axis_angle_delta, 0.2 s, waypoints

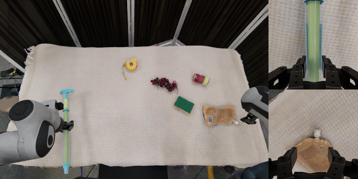R 456 -563 116, -1 -4 -100, -84 55 -2, 52. L 316 327 97, -2 0 -100, 28 -96 -1, 26. Camera 232 -10 867, 39 2 -92, 8 -100 1

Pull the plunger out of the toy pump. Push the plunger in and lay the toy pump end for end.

right position: -1.0 0.2 0.0; rotation: 0.94 -0.26 0.20 2.5; gripper: 5.2
left position: -1.3 1.4 0.4; rotation: 0.00 -0.08 1.00 14.6; gripper: 0.0
